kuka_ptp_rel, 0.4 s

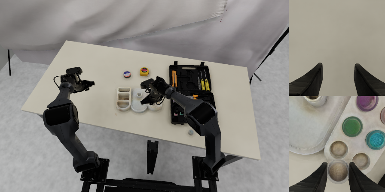R joints 42 117 -87 -2 57 12, 350 -23 89, 15 7 -99, 44 -90 1, 27. L joints 19 105 -72 -1 40 1, 415 386 136, 36 9 -93, 24 -97 0, 39. Camera -132 15 962, 51 1 -86, 0 -100 -2

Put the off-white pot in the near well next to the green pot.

R: PTP_REL {A1 -0.45, A2 2.87, A3 -2.79, A4 0.62, A5 0.35, A6 -1.15}
R: GRIP(20.6)
L: GRIP(39.9)
